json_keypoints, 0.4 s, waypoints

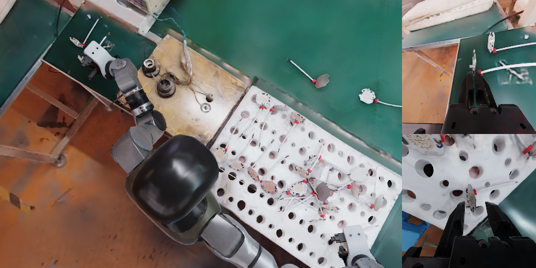R 195 -457 67, 28 0 -96, 76 -61 22, 36. L 104 491 44, -28 80 -53, 96 20 -21, 2. Camera 41 -37 987, 13 11 -98, 66 -75 0
{"right": {"points": [161.8, -457.2, 182.8, 173.6, -440.1, 61.4, 216.0, -474.3, 73.5]}, "left": {"points": [137.7, 394.4, 107.6, 113.9, 492.7, 42.2, 93.3, 488.4, 46.7]}}

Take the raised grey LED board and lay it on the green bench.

{"right": {"points": [162.5, -456.8, 182.8, 174.2, -439.3, 61.4, 216.8, -473.6, 73.5]}, "left": {"points": [137.7, 393.7, 98.3, 114.2, 491.8, 32.6, 95.0, 487.9, 36.7]}}
